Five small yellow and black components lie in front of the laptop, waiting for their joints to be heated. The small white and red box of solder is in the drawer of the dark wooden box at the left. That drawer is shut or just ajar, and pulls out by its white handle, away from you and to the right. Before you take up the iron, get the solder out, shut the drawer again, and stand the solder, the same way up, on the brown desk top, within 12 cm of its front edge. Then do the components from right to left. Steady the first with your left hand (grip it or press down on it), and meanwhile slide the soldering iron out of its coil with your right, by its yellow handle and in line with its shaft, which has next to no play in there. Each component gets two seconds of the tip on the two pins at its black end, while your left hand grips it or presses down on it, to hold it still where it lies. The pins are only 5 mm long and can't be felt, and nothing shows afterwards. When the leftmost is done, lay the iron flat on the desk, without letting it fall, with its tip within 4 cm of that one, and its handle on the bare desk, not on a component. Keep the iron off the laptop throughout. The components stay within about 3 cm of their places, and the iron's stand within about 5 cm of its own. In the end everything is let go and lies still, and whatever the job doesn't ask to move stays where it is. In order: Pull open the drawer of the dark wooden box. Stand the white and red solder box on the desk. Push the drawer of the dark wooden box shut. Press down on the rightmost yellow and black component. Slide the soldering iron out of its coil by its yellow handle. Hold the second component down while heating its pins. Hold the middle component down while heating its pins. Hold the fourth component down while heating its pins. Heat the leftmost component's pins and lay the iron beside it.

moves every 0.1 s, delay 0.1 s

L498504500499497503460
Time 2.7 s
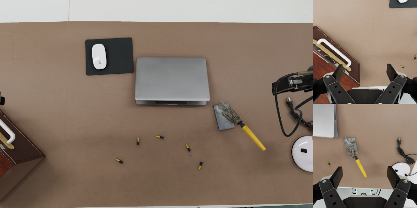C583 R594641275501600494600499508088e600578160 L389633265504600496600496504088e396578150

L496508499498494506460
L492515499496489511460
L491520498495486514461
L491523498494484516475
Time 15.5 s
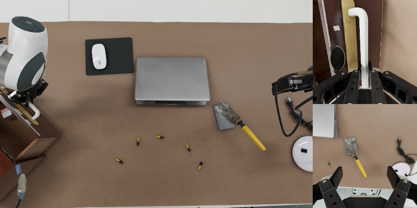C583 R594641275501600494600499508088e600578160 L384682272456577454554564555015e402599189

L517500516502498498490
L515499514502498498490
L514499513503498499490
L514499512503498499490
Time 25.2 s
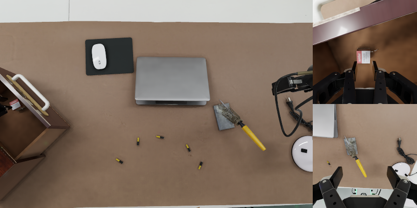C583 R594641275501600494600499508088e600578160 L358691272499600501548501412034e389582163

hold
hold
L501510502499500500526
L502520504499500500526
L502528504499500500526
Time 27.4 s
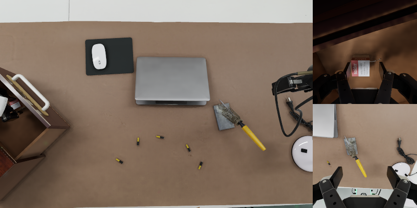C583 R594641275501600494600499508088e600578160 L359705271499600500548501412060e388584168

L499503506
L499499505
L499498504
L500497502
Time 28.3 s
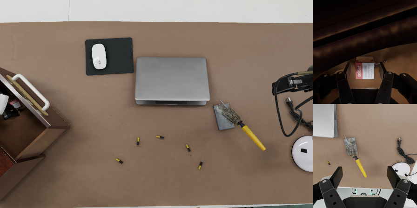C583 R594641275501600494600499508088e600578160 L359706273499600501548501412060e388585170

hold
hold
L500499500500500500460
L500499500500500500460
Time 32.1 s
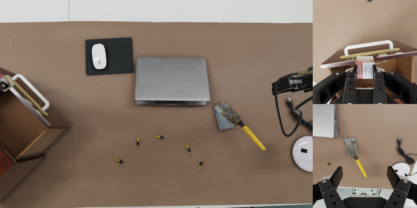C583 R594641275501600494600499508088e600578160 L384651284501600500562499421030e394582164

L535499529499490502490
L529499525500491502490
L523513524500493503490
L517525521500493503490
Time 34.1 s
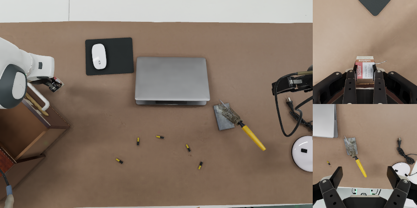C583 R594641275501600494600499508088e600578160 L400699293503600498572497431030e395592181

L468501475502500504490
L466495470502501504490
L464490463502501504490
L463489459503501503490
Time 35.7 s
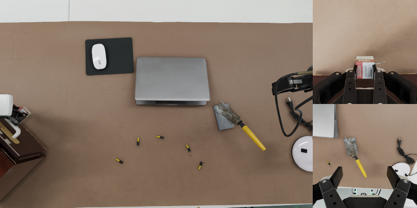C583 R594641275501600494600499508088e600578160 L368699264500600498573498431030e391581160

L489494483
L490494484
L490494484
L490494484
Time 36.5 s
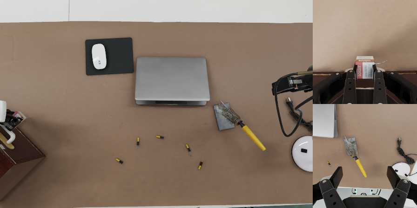C583 R594641275501600494600499508088e600578160 L364698260500600498573499431030e391580157

L496495491
L496495491
L496496490
L496496490
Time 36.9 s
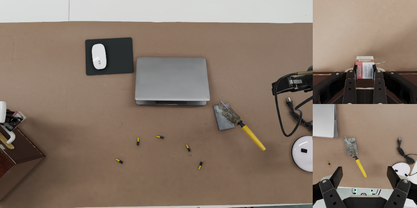C583 R594641275501600494600499508088e600578160 L365698260500600499572499431030e392580156

L496496490
L496496490
L507495500
L518493509
L533493506500498501490
L545493501500496501490
L550493496500495501490
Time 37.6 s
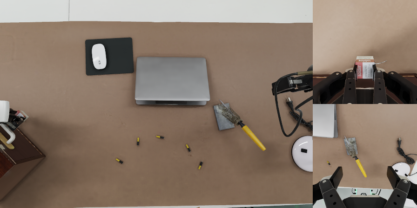C583 R594641275501600494600499508088e600578160 L369698261500600500572500431030e392579156

L547494483500494501490
L542495472500493501490
L539495463501493501490
L528495469501494501490
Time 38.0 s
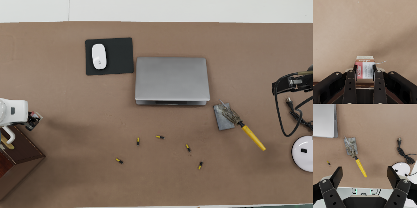C583 R594641275501600494600499508088e600578160 L383698258500600498575499434030e395579153

L529495468502494501490
L531495469503493501490
L536497466503493500490
L530497473503494500490
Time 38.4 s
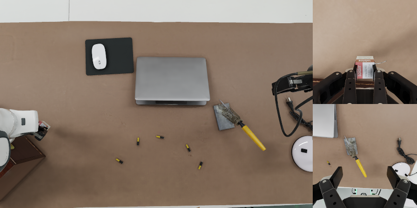C583 R594641275501600494600499508088e600578160 L392698248500600498579499439030e398577144

L531497472503494500490
L532496471503494501490
L536497468503493501490
L530497474503494501490
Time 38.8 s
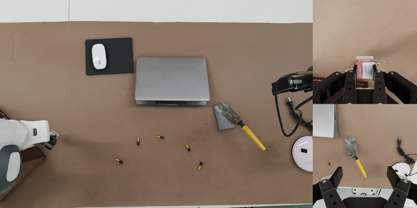C583 R594641275501600494600499508088e600578160 L400698241500600497581498442030e399576137

L530496473503494500490
L531496472503493500490
L535496468503493500490
L529496474503494501490
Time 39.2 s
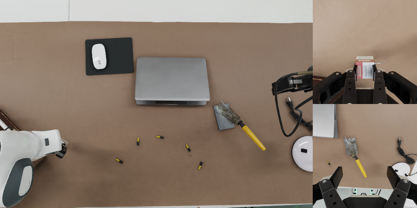C583 R594641275501600494600499508088e600578160 L408698233500600497584498446030e401577130

L530496472503494501490
L531495471503494500490
L534496467503493500490
L527496473503494500490
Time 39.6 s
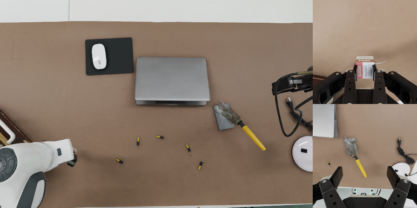C583 R594641275501600494600499508088e600578160 L418699226500600498587499450030e402577122

L528495471503494501490
L530495469503494501490
L534495466502493501490
L527495472502495501490
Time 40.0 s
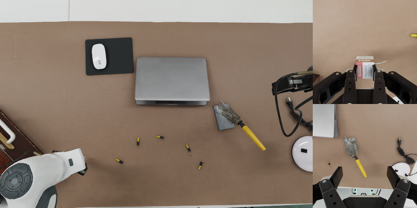C583 R594641275501600494600499508088e600578160 L426699218500600498589499455030e402579116

L527494471502494500490
L529495470502494500490
L533495466502493500490
L526495472503495501490
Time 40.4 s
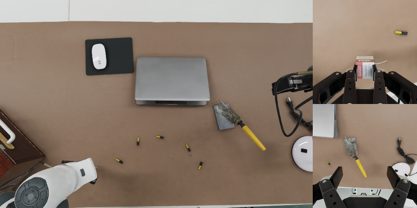C583 R594641275501600494600499508088e600578160 L435699210500600498591499459030e402580110

L527495471503494501490
L528495469503494500490
L533495465502493500490
L526495472502495500490
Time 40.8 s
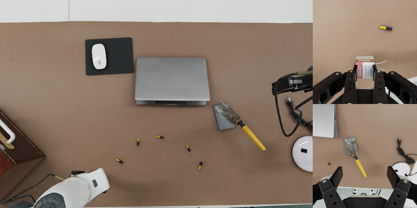C583 R594641275501600494600499508088e600578160 L444700202500600498593499464030e401582105

L526495472503494501490
L527495471503494500490
L532495466502493500490
L525495473502495500490
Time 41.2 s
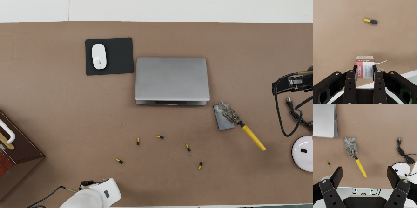C583 R594641275501600494600499508088e600578160 L453700194500600498595500468030e399583101

L524497474502495500490
L523499476502495500490e497508484
L518499481502495500490e498507485
L513505486503497500490
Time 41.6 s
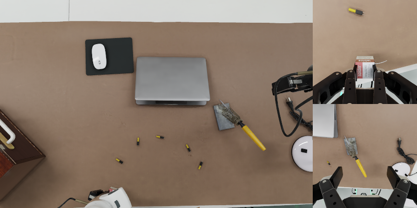C583 R594641275501600494600499508088e600578160 L460701187500600498596500472030e399584099

L509509492503497500490
L506507496503498499490
L505511498502498499490
L505513499
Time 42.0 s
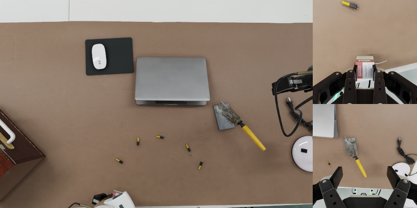C583 R594641275501600494600499508088e600578160 L462704184499600499596501474030e399584098

L505514500
L506512499
L507511499
L508510499
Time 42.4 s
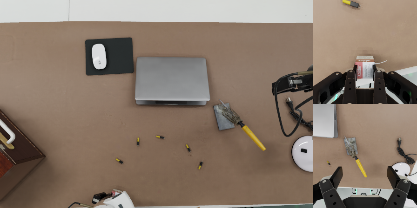C583 R594641275501600494600499508088e600578160 L461706184499600500597501474030e400584099

L508510499
L508511499
L507511500
L507511500e509496510
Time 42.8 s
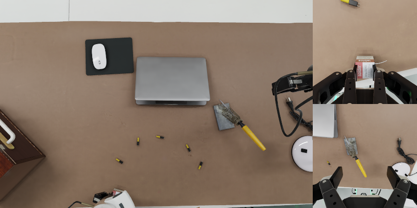C583 R594641275501600494600499508088e600578160 L461709184499600500596501474030e401583101

L507509500e508497508
L507506500
L507503500
L507502500
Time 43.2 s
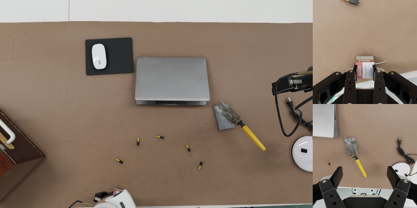C583 R594641275501600494600499508088e600578160 L461711184499600500597501475030e402583102

L508502500
L508502500
L507502500
L505501500
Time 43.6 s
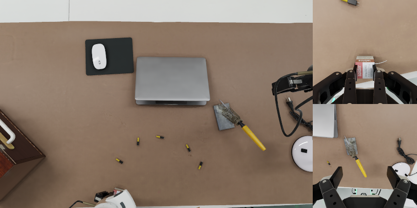C583 R594641275501600494600499508088e600578160 L462711184499600500597501475030e403583102

L504500500
L504499500
L503498500
L503498500
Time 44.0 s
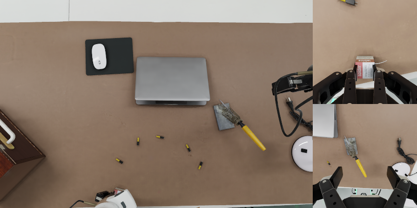C583 R594641275501600494600499508088e600578160 L462712184500600500597500475030e403583103

L502499500
hold
hold
hold
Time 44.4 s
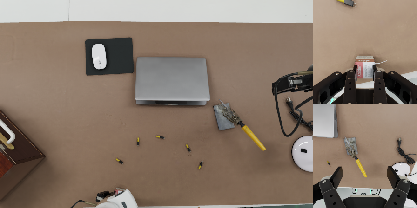C583 R594641275501600494600499508088e600578160 L463711184500600500597500475030e403582103

hold
L499499500500500501527
L499499500500500501527
L499500500500500501527
L499500500500500501520
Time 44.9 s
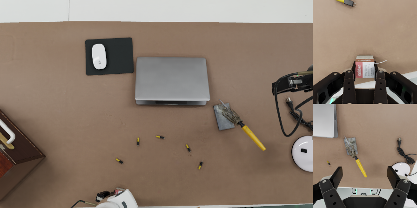C583 R594641275501600494600499508088e600578160 L463711184500600500597500475041e403582103

L498500499500500501509
hold
hold
hold
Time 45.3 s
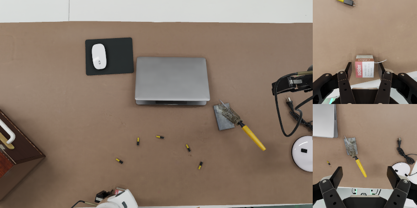C583 R594641275501600494600499508088e600578160 L463711184500600500597500475056e403582103

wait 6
L499490501
L499481501
L499468502
L498456503
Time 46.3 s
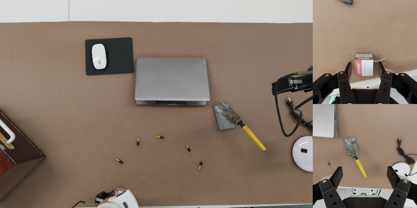C583 R594641275501600494600499508088e600578160 L464710183499600498597501475056e403583102

L497454503503500499500
L496456502504500499500
L495469500504500499500
L495481499503500498500
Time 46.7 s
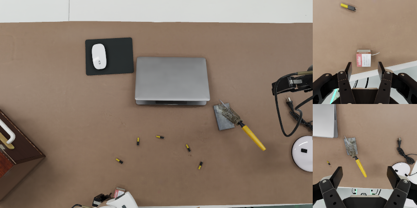C583 R594641275501600494600499508088e600578160 L464699184498600498597501475056e401585097

L496491498
L497495498
L497497497
L497497497
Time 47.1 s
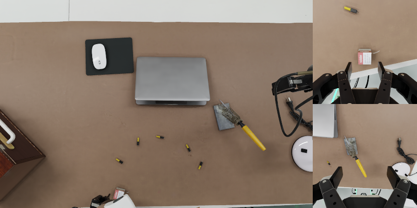C583 R594641275501600494600499508088e600578160 L464696184499600499597501476056e399587094

L497498497
L496499497
L496500498
L496501499
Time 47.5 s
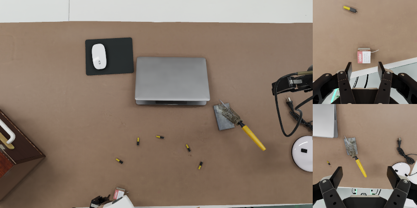C583 R594641275501600494600499508088e600578160 L464695184500600499597500476056e398587093

L498501500
hold
hold
L502501501
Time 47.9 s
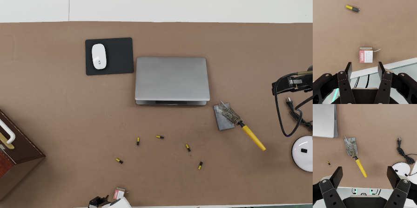C583 R594641275501600494600499508088e600578160 L462695184500600501597501476056e397588092

L502501501
L502501501
L502501501
L502501501
L502501501
L502501501
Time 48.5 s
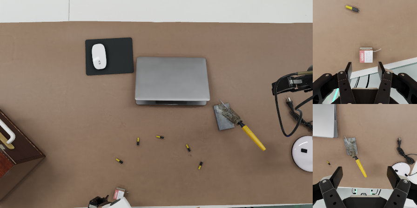C583 R594641275501600494600499508088e600578160 L462695184500600501597500475056e397588091

L503501501
L502501501
L502501501
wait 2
R500500500500500500463 L513501504499497497460
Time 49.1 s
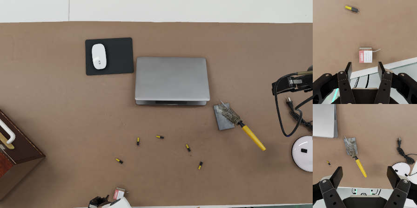C583 R594641275501600494600499508088e600578160 L463695184500600501597500475056e397588092

R500500500500500500463 L524502506499495494460
R500500500500500500463 L537503510498492490460
R500500500500500500478 L546504511497489488460
R500500500500500500493 L544503510496489489473
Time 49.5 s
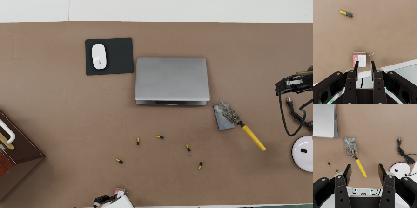C583 R594641275501600494600499508054e600578160 L468695186508600502598492480021e398587094

L548503510495489489485
L551503511495488488493
L548502510496489489500
L549503510495488489500
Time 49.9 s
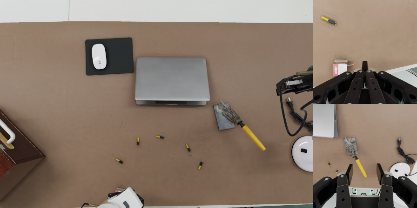C583 R594641275501600494600499508050e600578160 L480696190521598502597479490000e401583102

L551503510495488488500
L548502509496489488500
L550502509495489488500
L553502509495488487500
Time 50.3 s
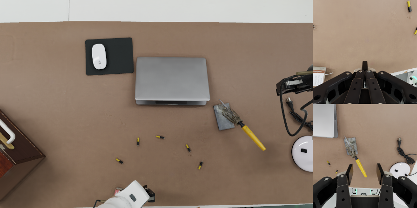C583 R594641275501600494600499508050e600578160 L492696194533594504594467500000e405580112

L550502507495489488500
R499506492500497500500 L553503507495489487500
R498512485501493500500 L555503507495489486500
R498515481501491501500 L552503506495491487500
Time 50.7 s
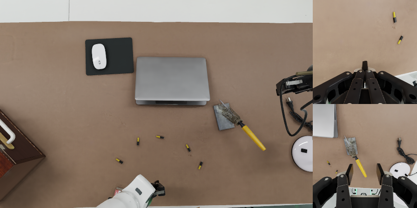C583 R594641275501600493600499509050e600578160 L503697198544589507589455512000e408578122

R496521471502488501500 L553503506495492487500
R495525462503485501500 L555503508496491486500
R494525460503485501500 L553503508496492487500
R493527455504484501500 L555504507496492487500
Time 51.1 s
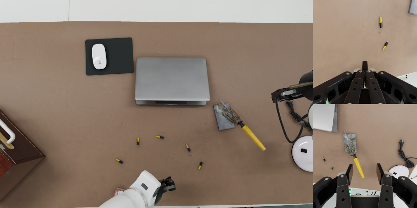C583 R593647270502600494598500520050e600577155 L515697201555583511580444522000e412578135

R493528453504483502500 L557504508496491486500
R493527455504483502500 L555503509497492487500
R493529454504483502500 L554503509497492487500
R494521466503488502500 L546502508497494491500
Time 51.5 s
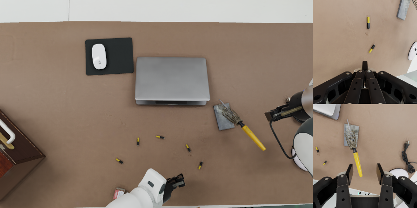C583 R592656260502600496593499536050e600575144 L526697204564575516569435531000e418580147

R493522465503488502500 L547502511497494490500
R493522467503487503500 L547502513497493490500
R493530469503488503500 L544506512499493490500
R493533472503490503500 L540509510499495492500
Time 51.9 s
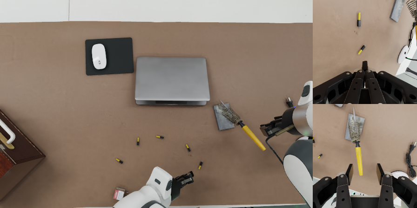C583 R591664250503600497588499548050e600574135 L537698206570568520559429539000e425585156

R494533476503492503500 L534511508500497493500
R494528480503493503500 L528510507500498494500
R495519484503495503500 L522506506500499496500
R495514488502496503500 L518506506500499497500
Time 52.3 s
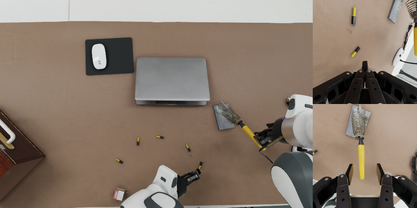C583 R591673246503600498585499553050e600575132 L543702208572565522554427541000e430587158

R495511491502498503500 L516506504
R495510493502498503500 L515507503
R495510494502499503500 L514507502
R495510495502499503500 L514507502e513506497
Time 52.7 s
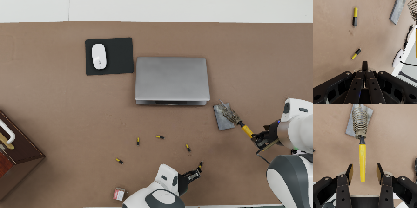C583 R591677245503600499584498555050e600575132 L544704208573565522553426542000e432588159

R495510495502499503500 L514507503e513506496
R495510496501499503500 L514507502
R495509496501499503500 L514506500
R495506497501499503500 L513503500
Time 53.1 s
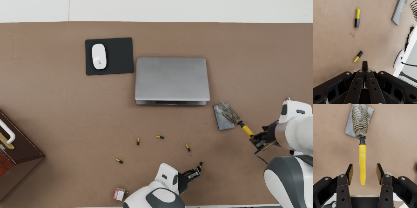C583 R591679244503600499584498555050e600575132 L544707209572565523554426541000e434589158

R495504498501499503500 L512501501499500497500
R495502498501499503500 L512499502499500497500
R495502498501499503500 L512498501499500497500
R496502498 L512499501
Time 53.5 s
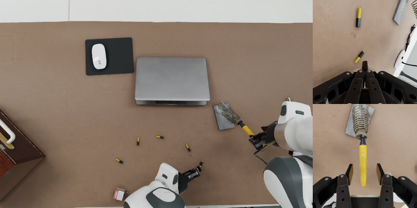C583 R591680244502600500584499555050e600575132 L544707209573565523553426540000e434590158

R497501498 L512499500
R498499498 L510499500
R499498498 L507500500
R500498498 L505500501
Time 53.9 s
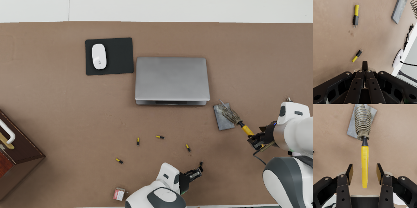C583 R590681244500600500583500555050e601575132 L546707209574563522552425541000e435590158

R500498498 L502500501
R500498499
R500499499
hold
